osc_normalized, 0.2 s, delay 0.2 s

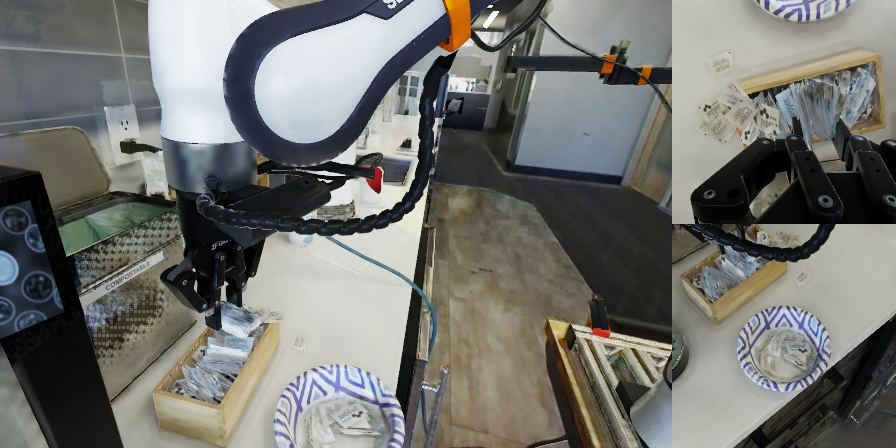R 608 166 122, 2 -1 -100, 17 99 -1, 32. Camera 379 461 404, 27 -87 -40, -95 -32 6

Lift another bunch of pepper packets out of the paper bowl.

[0.032, -0.005, -0.004, 0.006, -0.002, 0.024, 1.00]
